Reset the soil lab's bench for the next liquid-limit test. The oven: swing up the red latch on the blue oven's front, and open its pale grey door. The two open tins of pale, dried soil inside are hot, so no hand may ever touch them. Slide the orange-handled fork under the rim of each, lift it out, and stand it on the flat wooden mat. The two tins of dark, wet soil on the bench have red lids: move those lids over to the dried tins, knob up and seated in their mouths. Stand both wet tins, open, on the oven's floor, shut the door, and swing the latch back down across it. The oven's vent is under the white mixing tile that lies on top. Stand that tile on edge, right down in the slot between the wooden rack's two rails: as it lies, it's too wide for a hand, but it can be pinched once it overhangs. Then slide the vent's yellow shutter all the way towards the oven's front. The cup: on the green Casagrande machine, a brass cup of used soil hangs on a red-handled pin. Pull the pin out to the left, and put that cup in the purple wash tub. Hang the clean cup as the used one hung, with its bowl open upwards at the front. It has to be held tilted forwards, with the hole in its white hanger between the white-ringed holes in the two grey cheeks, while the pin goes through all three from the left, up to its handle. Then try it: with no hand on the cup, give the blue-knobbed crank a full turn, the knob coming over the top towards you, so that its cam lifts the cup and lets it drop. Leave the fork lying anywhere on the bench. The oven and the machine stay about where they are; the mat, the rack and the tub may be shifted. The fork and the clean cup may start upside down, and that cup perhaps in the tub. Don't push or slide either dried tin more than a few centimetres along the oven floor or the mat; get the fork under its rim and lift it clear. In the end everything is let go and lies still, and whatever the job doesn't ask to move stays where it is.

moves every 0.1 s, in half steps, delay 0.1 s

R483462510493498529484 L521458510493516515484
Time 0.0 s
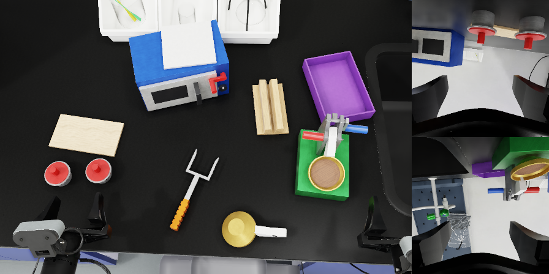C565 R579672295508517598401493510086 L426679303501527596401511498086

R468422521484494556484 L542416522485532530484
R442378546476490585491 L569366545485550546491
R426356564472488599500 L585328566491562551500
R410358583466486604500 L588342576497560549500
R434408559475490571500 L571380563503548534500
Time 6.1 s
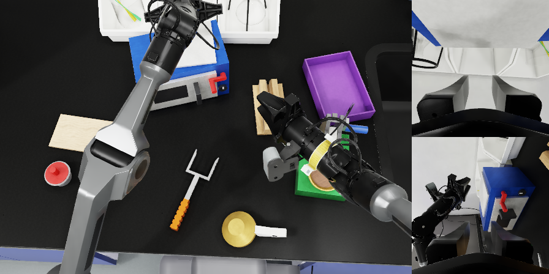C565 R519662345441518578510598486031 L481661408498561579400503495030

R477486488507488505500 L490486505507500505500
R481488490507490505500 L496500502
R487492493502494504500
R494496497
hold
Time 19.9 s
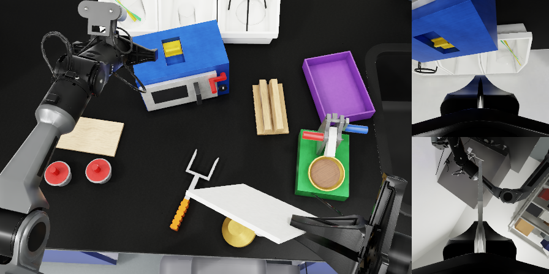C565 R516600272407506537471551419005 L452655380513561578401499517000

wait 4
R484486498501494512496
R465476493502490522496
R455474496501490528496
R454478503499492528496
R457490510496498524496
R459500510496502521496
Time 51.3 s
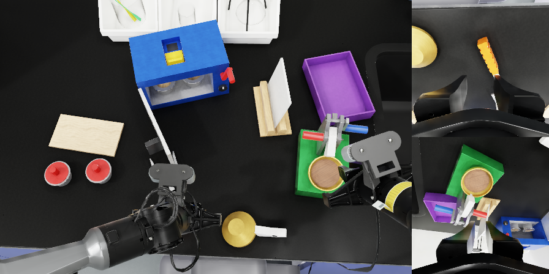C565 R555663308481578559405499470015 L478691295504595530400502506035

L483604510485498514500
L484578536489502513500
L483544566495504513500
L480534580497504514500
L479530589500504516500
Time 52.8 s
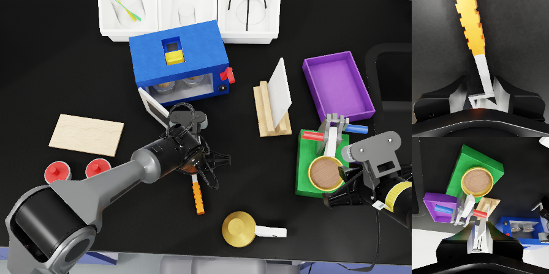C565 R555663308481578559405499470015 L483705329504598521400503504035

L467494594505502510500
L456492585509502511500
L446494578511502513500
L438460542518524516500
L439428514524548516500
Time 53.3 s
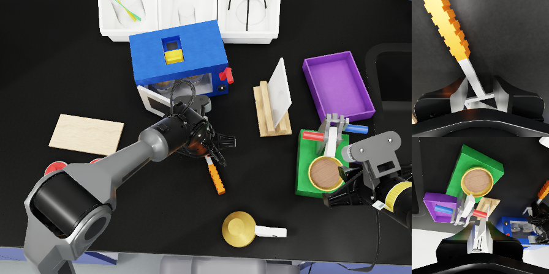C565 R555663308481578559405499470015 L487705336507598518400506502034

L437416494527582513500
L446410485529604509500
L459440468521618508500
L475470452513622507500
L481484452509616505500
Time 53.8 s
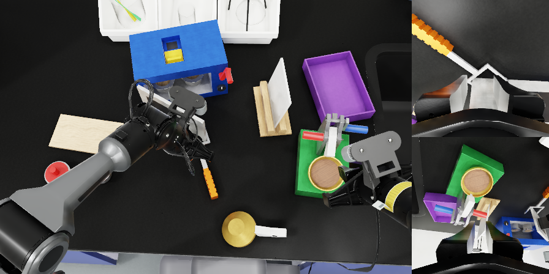C565 R555663308481578559405499470015 L479690333518595524418501558034

L481488454506606503500
L484494461502578504500
L487500469500556504500
L488506479496528504500
L488508485496514504500
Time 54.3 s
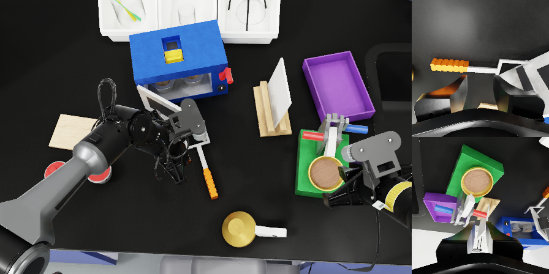C565 R555663308481578559405499470015 L477687327530594514465497594034

L489510489494504505500
L489510491494502503500
L489510491494500503500
L489510491494500503500
L491508491
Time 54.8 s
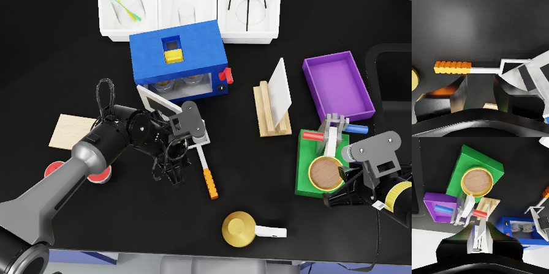C565 R555663308481578559405499470015 L477687326530594513468498595034

L495506494
L498504496
hold
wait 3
L500468518500498500508
L500436536500496500508
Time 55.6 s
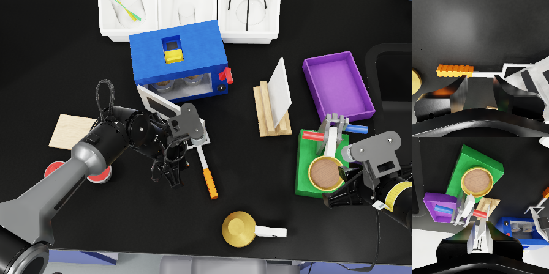C565 R555663308481578559405499470015 L476687325530595511468499595036

L496434559502460498500
L487456572504426496500
L481482572502406496500
L483492572504404496500
L488492562506424495500
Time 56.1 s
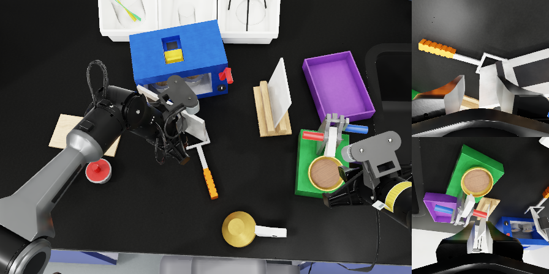C565 R555663308481578559405499470015 L474679334525595520437501577041

L495490547508446495500
L501490532510472497500
L505490526510488499500
L506490521510496501500
L508490519510500501500
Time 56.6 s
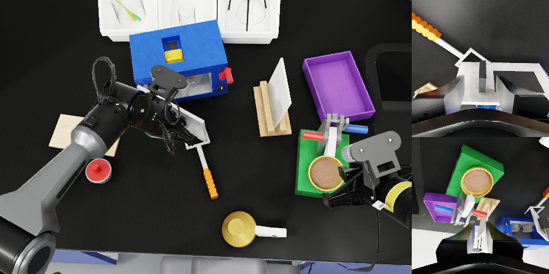C565 R555663308481578559405499470015 L472679339519595526416502554041

L508488519510500501500
L508488519510502501500
L506490516508502501500
L503494510
L501498506
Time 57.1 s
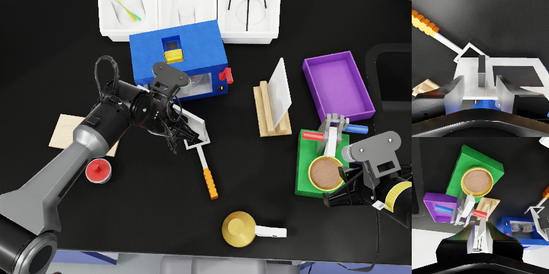C565 R555663308481578559405499470015 L473678341519594529416500555041

hold
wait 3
L502506502
L502512504
L507528507
L507542509
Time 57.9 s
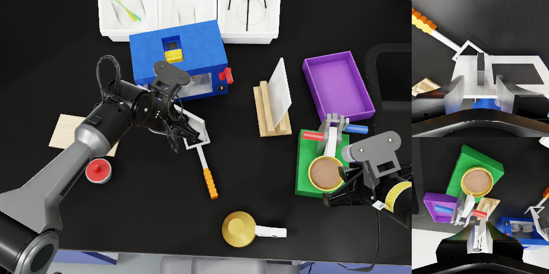C565 R555663308481578559405499470015 L474679342519593530416499555041

L507552509
L507554507
L504542504
L504530502
L500518498
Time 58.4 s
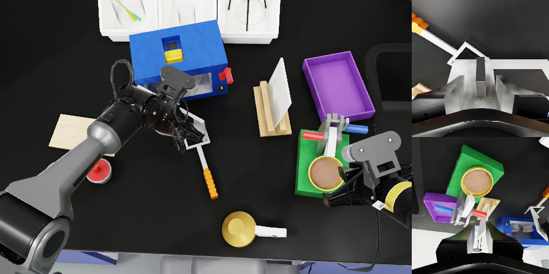C565 R555663308481578559405499470016 L476687345519593530416499555041

L499512494
L497508492
L497506492
L497506492
L497506492
L497506494
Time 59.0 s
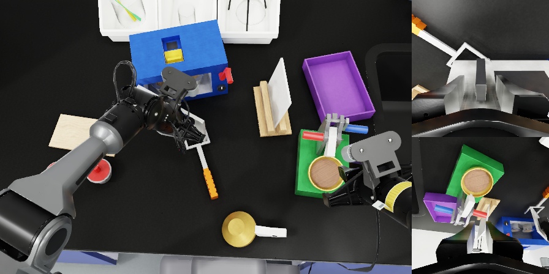C565 R555663308481578559405499470016 L476688345519593530416499555041

L498502496
hold
hold
hold
hold
L500498500500498500465
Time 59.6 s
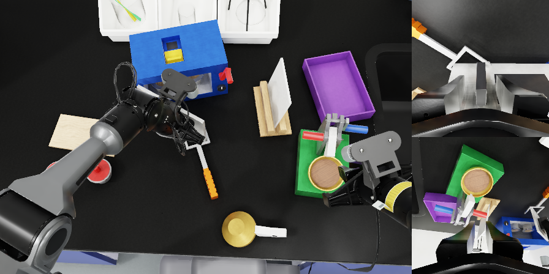C565 R555663308481578559405499470016 L475689345518594529416499555041

L500498500500498500465
L500498500500498500478
hold
L482500482496520504500
L462502466491540509500
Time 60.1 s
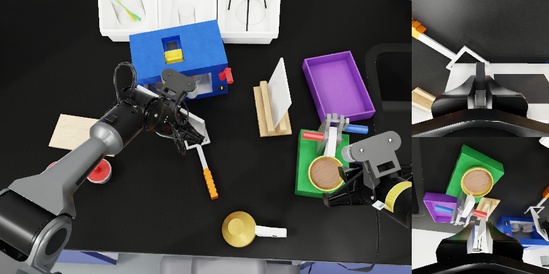C565 R555663308481578559405499470016 L475689345518594529416499555012

L441504454489560515490
L430506447488572521490
L421506452490578525490
L413506457493580529490
L408506465495580533490
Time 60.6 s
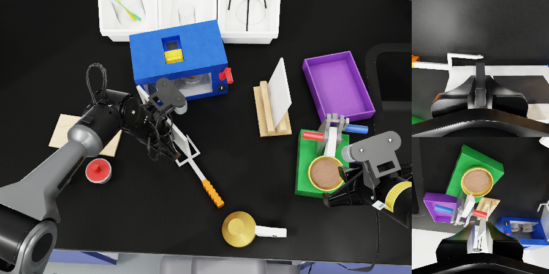C565 R555663308481578559405499470016 L465689338520596518441497581012

L407504475497580534490
L402504486502580536490
L399504496506582536490
L410502505507572529490
L423502510507564527490
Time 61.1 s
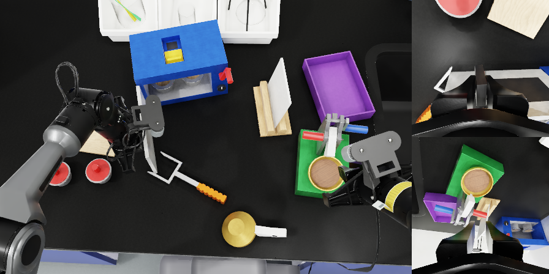C565 R555663308481578559405499470016 L449689335511599512486490598013

L448504507504542520490
L466504503503526514490
L478504502501516510490
L482504502501514508490
L482504502501514508490
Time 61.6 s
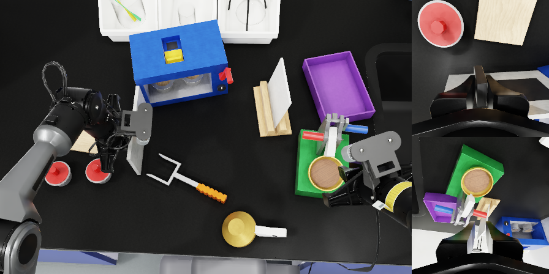C565 R555663308481578559405499470016 L443689336507599513504487599013

L482504500501512508490
L486502499501510508490
L490502499499506506490
L494502499
L498502496
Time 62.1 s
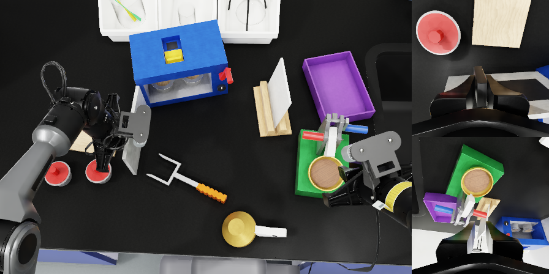C565 R555663308481578559405499470016 L441689336505599513510486599014

L498502496
L500502496
hold
L500502496
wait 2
R502500502500500500540 L502502498498498498527
R502500502500500502540 L502502500500498498527
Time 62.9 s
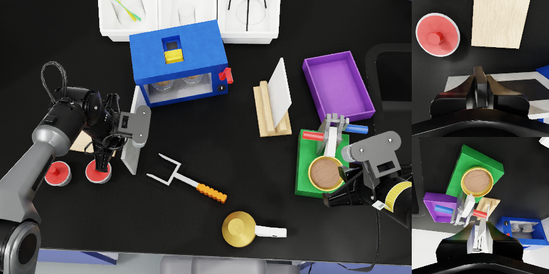C565 R555663308481578559405499470022 L440689336504599514511486598016

R500500500500500502540 L502488500508498497521
R500498500500500502521 L510474501514496495500
R500500502500500500509 L510444501529496493500
R502500502 L509420507543496492500
R478494502502490500500 L503414508545482485500
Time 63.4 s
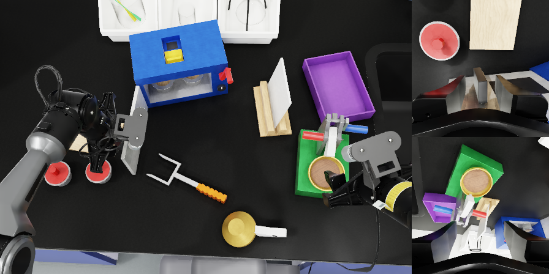C565 R555663308480578559405499469069 L439684336502598522514478597039

R452490503502480500500 L497420506540468480500
R398478508502458500500 L490448501524436463500
R355466513502440500500 L484472498513412448500
R328460513504434502500 L478486496504394439500
R320458512504434504500 L481490496501388434500
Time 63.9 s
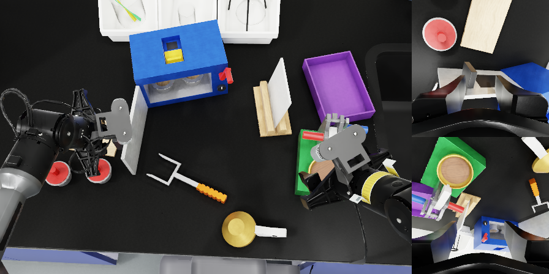C565 R539661310469580551414500448069 L435672334503592540479461590039

R320456508509438505500 L481488496501386432500
R320454508511440507500 L483488496503386429500
R322452508513446509500 L486490497504394435500
R322448506513448511500 L488490499504404439500
R324446506516452515500 L495490507505428453500
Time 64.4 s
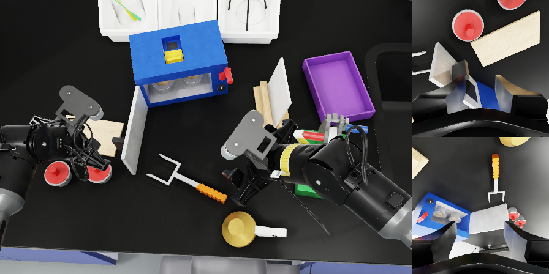C565 R502657314450579535444501417069 L429671329505590542414483548039

R325442504516456518500 L499492510506448463500
R357446498516464518500 L506492516508468477500
R391446493514472517500 L508494517506482483500
R440446488510484515500 L510494521509490487500
R472444485507492513500 L508494521507492489500
